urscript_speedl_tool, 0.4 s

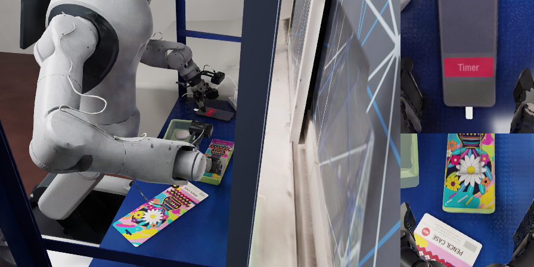R 22 713 915, 25 58 78, 95 0 -31, 118. L 45 758 1380, 53 83 -18, -40 6 -91, 101. Camera 803, 0 55 84, 100 0 0

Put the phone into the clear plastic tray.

speedl(in_tool([0.000, 0.000, 0.000, 0.00, 0.00, 0.00]), a=5) # right
rq_move(6) # right
speedl(in_tool([-0.028, 0.001, 0.061, 0.00, 0.00, 0.00]), a=5) # left
rq_move(40) # left
